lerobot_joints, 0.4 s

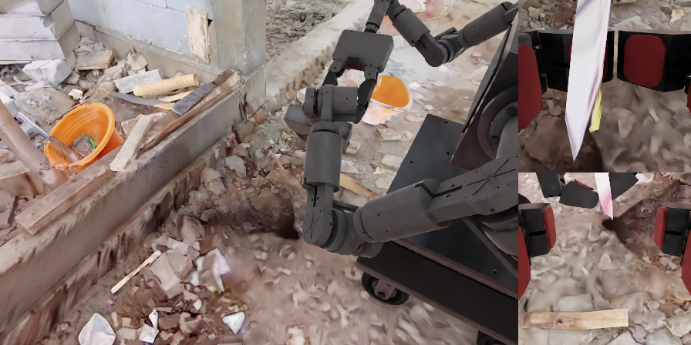R joints -54 70 104 -74 65 123 -74, 443 -170 349, -5 77 -64, 99 -6 -14, 106. L joints -123 -95 147 -96 -37 76 17, 441 -87 278, 11 -64 -76, -99 -7 -8, 1. Camera 135 823 1058, 37 -61 -70, -84 -54 2
{"right_j1.pos": -54.0, "right_j2.pos": 70.0, "right_j3.pos": 103.6, "right_j4.pos": -74.4, "right_j5.pos": 65.0, "right_j6.pos": 122.6, "right_j7.pos": -73.9, "right_grip.pos": 100, "left_j1.pos": -123.3, "left_j2.pos": -94.9, "left_j3.pos": 147.0, "left_j4.pos": -95.5, "left_j5.pos": -37.3, "left_j6.pos": 76.2, "left_j7.pos": 17.4, "left_grip.pos": 1}

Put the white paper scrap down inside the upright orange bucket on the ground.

{"right_j1.pos": -55.5, "right_j2.pos": 71.8, "right_j3.pos": 101.8, "right_j4.pos": -75.5, "right_j5.pos": 64.8, "right_j6.pos": 119.7, "right_j7.pos": -78.4, "right_grip.pos": 100, "left_j1.pos": -123.3, "left_j2.pos": -94.9, "left_j3.pos": 147.0, "left_j4.pos": -95.5, "left_j5.pos": -37.3, "left_j6.pos": 76.2, "left_j7.pos": 17.4, "left_grip.pos": 0}
